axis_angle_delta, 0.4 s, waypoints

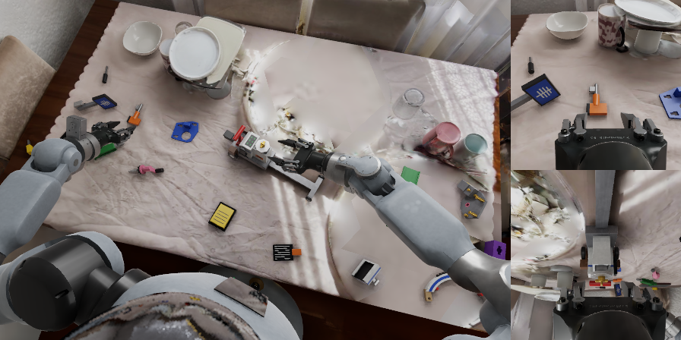R 470 114 129, 6 86 -50, -100 7 0, 57. L 355 592 59, 71 12 -69, 17 -99 0, 55. Camera 100 -12 1011, 31 16 -94, 46 -89 0

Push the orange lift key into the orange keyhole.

right position: 0.0 0.0 0.0; rotation: 0.07 -0.46 -0.89 0.1; gripper: 5.7
left position: -0.1 1.2 -0.9; rotation: -0.01 0.60 0.80 1.6; gripper: 5.6
